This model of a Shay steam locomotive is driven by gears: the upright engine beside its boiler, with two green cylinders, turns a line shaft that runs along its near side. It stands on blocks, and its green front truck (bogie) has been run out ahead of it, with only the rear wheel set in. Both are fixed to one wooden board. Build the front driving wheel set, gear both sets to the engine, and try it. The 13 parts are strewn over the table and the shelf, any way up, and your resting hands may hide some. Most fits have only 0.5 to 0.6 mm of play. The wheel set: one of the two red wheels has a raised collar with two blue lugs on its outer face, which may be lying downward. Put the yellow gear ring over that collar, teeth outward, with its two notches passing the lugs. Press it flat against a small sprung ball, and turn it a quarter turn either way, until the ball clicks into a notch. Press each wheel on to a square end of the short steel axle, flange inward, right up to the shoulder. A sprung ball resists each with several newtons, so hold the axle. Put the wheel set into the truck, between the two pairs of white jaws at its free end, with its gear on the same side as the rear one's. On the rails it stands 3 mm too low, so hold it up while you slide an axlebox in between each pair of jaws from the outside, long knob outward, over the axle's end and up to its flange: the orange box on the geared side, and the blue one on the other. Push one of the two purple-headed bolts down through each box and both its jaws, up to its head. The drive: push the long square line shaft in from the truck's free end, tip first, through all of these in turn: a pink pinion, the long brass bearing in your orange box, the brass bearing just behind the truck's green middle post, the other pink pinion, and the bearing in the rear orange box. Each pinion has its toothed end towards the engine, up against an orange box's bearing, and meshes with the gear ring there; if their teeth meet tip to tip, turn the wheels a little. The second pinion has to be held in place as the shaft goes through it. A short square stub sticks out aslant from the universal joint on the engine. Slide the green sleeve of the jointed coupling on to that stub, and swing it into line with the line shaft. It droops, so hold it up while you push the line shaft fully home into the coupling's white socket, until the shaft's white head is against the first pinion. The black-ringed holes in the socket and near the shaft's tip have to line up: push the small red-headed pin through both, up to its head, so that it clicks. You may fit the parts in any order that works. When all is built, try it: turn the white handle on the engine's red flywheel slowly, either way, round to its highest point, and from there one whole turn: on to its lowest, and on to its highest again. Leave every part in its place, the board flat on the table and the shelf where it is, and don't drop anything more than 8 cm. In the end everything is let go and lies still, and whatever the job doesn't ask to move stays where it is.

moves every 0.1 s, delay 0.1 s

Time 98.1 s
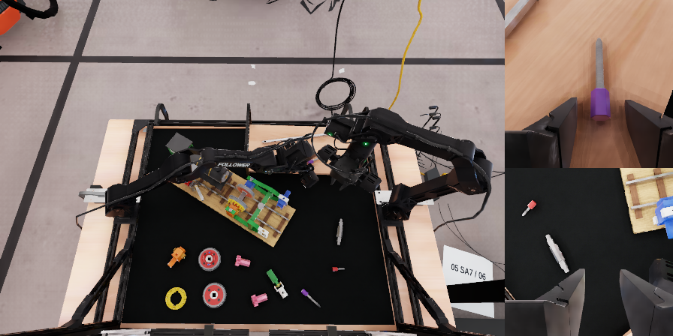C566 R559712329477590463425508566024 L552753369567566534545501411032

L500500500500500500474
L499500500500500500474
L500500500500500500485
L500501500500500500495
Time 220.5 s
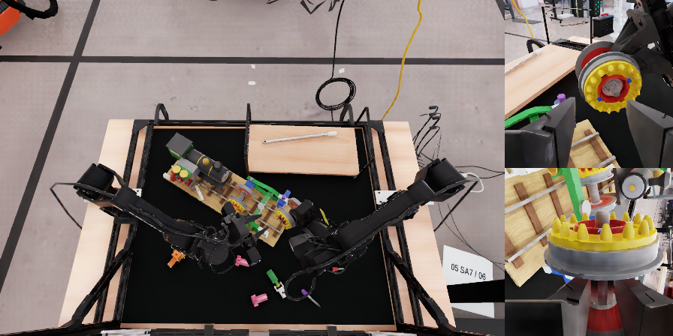C566 R526725314443552563470415542016 L508717306585524547548506412035

R498505498499495498490 L487504495497497502500
R498505498500495498490 L486505494497498503500
R497505498500496498490 L487503495497498503500
R497506498499496498490 L487504495497498502500
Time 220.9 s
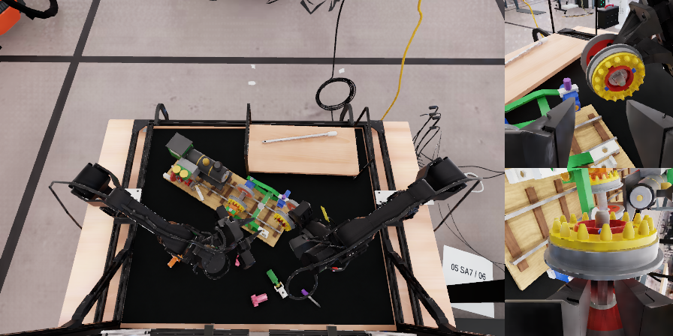C566 R525727313440554559463416540016 L502720304582530549550505414035

R497506499499496499490 L487504495497497502500
R498505498499495499490 L488504495497497502500
R497505498500495498490 L488504494497498502500
R497506498500496498490 L488503495497498502500
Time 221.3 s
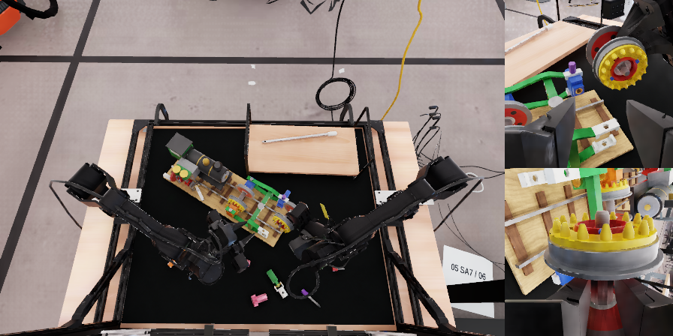C566 R524730313438556555460417539016 L497721302579534551553503415035

R497506498499496499490 L487503495497498502500
R497507498499495498490 L487504495497498502500
R497507498499495498490 L487505494497498503500
R497507499500495498490 L487504494497497503500
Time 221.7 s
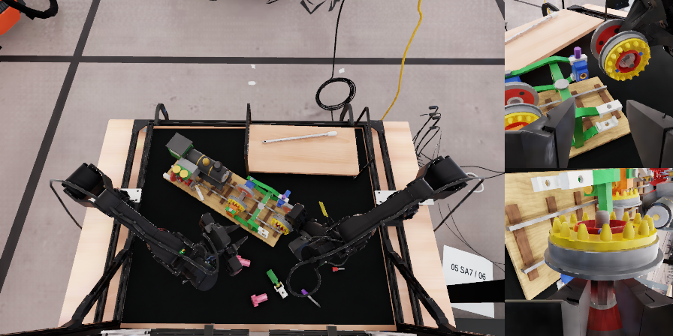C566 R523733312437558551455419537016 L492723300576539552555502417035

R497506499500496498490 L487504495498497502500
R497505499499496499490 L488504495497498502500
R497506499499497499490 L488504494497498502500
R496508499 L488504495497498502500
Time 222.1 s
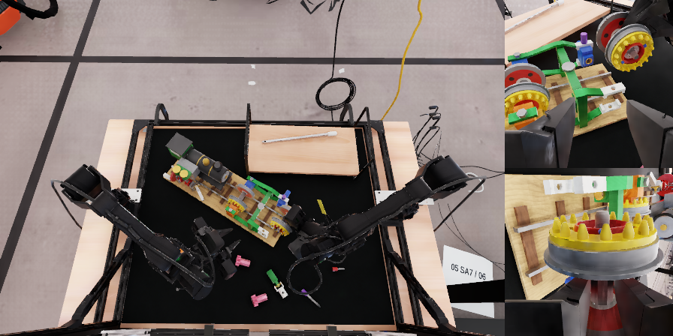C566 R523735312435560547451420535016 L486724298573543553558501419035

R496508500500499500490 L487504494497498502500
R497508500500498500490 L487504494497498503500
R497507500 L487504494497498503500
R497508501500498499490 L487504494497498502500
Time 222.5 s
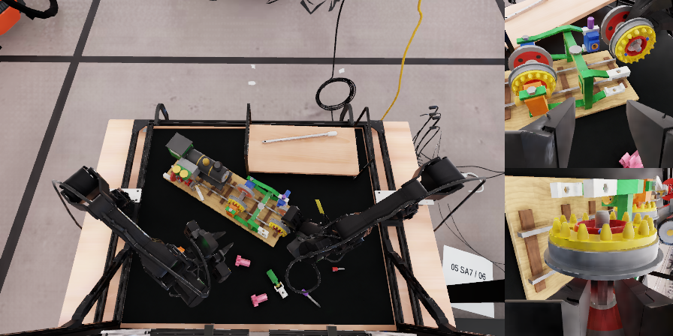C566 R521739312435561545449421533016 L480726295569548553561500421035

R497509501 L487504494497498502500
R497507500 L488504495497498502500
R497506500 L488504495497498502500
R498506500 L488504494497498503500
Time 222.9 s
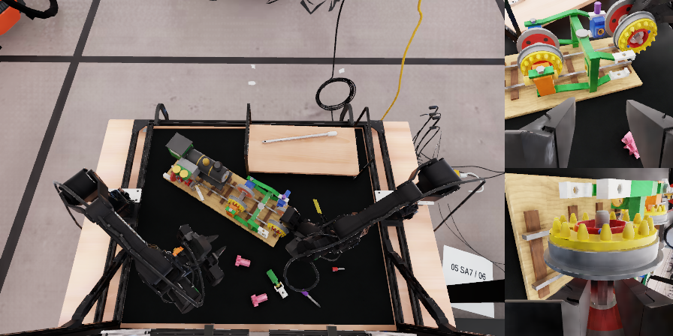C566 R520742312435561544448421533016 L475728293566552554563499423035

R498505501499499500490 L487505494497498503500
R498504501 L487505494497497503500
R498505501 L487505494497497502500
R498505500 L487504494497498502500
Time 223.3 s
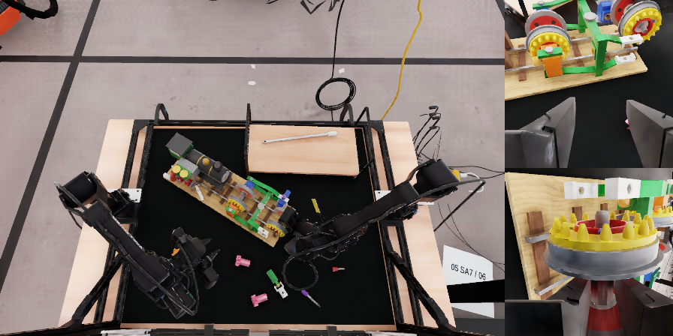C566 R520744312435562543447422533016 L470730291562557554567498425035

R498505501 L486505495498498503500
R498505500 L488505495497498503500
R498503500 L488504495497498503500
L486504495498498502500
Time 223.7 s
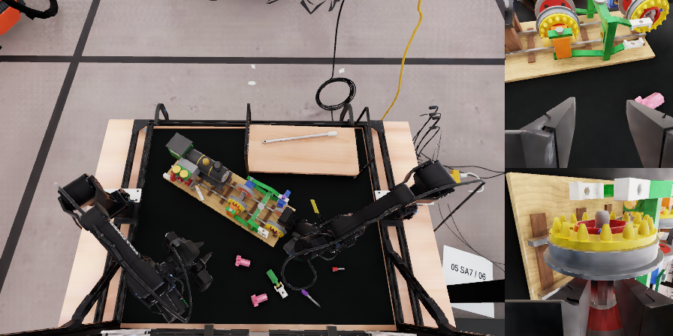C566 R519746313434562543448422533016 L465732289558561554569498427035

L486504494498498502500
L486505495497497503500
L487504495497498503500
L487505495497498503500
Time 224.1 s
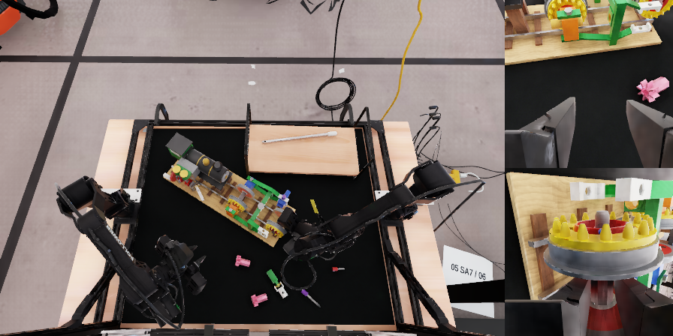C566 R519746313434562543447422533016 L459733287555565553571498430035

L486505495498498503500
L486504495498498503500
L487504494497498502500
L487504493497498502500
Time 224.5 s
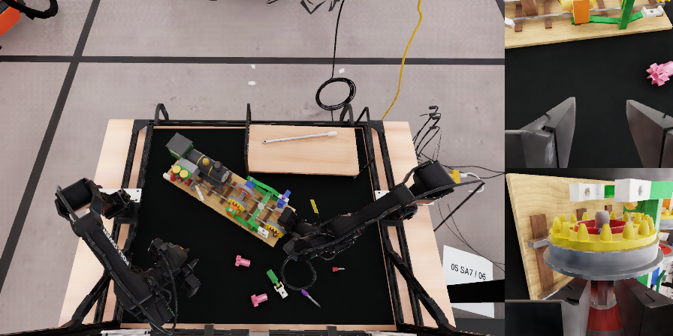C566 R519746313434562543448421533016 L454735285551568553573498432035

L487504494497497503500
L487504494497497503500
L487505495497498503500
L487505494497498502500
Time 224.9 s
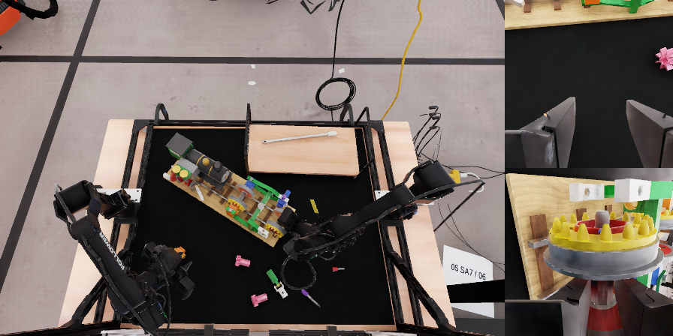C566 R519746313434562543448421533016 L448737283546572552575499434035

L486505494497498502500
L487504494497498502500
L487504495498498503500
L488504495498497503500
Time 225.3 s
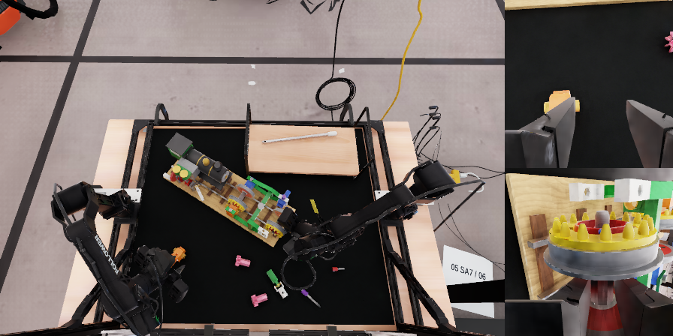C566 R519746313434562543448421533016 L443738281542575550577499436035

L487505495497497503500
L487505494497498503500
L487505495497498502500
L489504495497498502500
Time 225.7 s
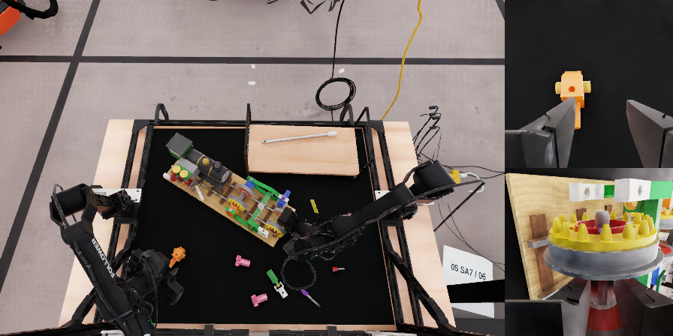C566 R519746313434562543448421533016 L438740279538579549579500439035

L490503496498498502500
L491503496498498502500
L492502496
L494502497498499501500
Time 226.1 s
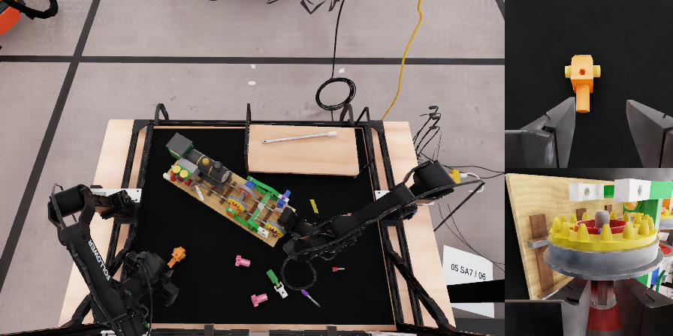C566 R519746313434562543448421533016 L434741277535581548581500441035

L496504498
L496505499499499501500
L497505500
L497505500499499501500
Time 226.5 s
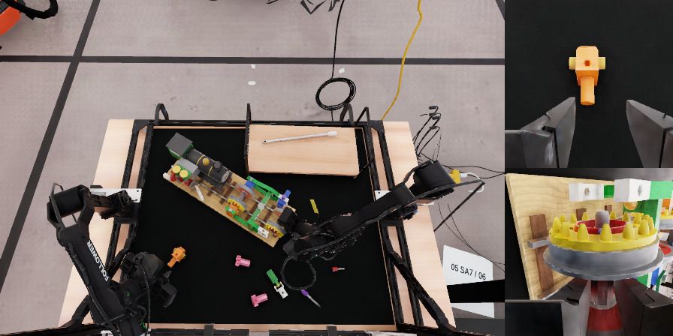C566 R519746313434562543448421533016 L433743277534582547581500442035

L498505501
L498504500
L497504500499499501500
L497504500
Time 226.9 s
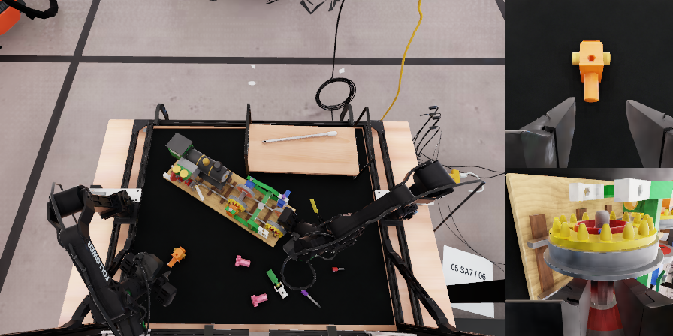C566 R519746313434562543448421533016 L431745277532583546582500442035

L497504501
L498504499
L498504500499499501500
L498504500
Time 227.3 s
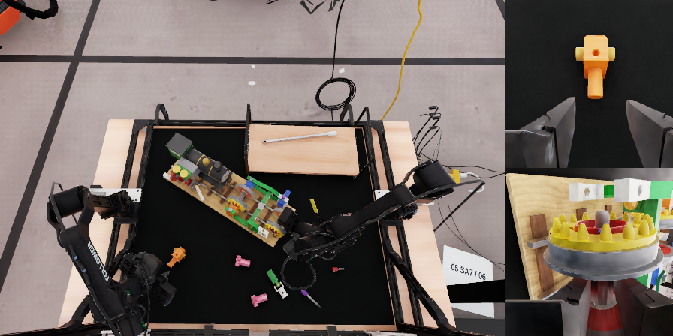C566 R519746313434562543448421533016 L430747277531583546582501443035

L497505500
L498504500
hold
hold
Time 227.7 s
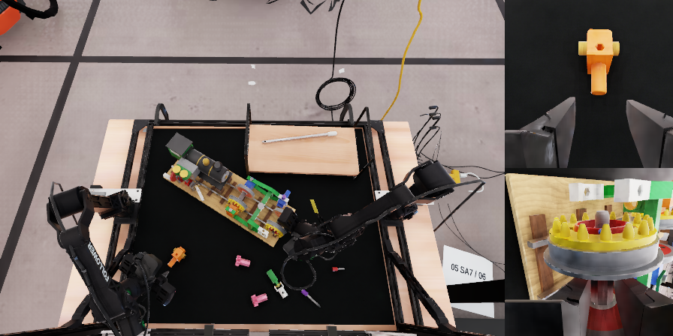C566 R519746313434562543448421533016 L430748277530584546583501444035

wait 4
L502505503499499501500
L504510505
L505512506
L504509504
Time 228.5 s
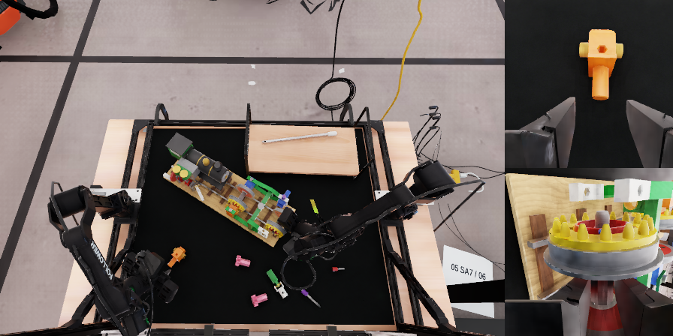C566 R519746313434562543448421533016 L431750278529584545583501445035

L503509505
L504511506
L505512506
L504509504
